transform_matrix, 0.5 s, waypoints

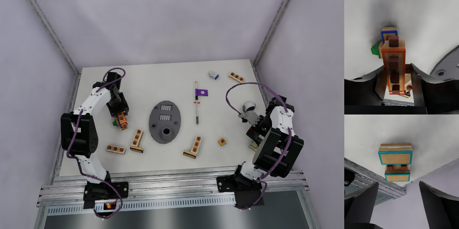R 175 -450 78, 0 0 -100, 72 -70 0, 84. L 363 244 81, 25 4 -97, 34 -94 5, 42. Camera -179 4 974, 50 -2 -86, -6 -100 -1
right matrix: 0.697 0.717 0.001 0.175 0.717 -0.697 -0.004 -0.450 -0.002 0.004 -1.000 0.078; gripper: 0.084
left matrix: 0.908 0.337 0.249 0.363 0.338 -0.940 0.041 0.244 0.247 0.047 -0.968 0.081; gripper: 0.042

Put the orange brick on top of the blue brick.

right matrix: 0.696 0.718 0.000 0.175 0.718 -0.696 -0.004 -0.450 -0.003 0.003 -1.000 0.078
left matrix: 0.899 0.359 0.249 0.367 0.349 -0.933 0.086 0.252 0.263 0.010 -0.965 0.074; gripper: 0.000
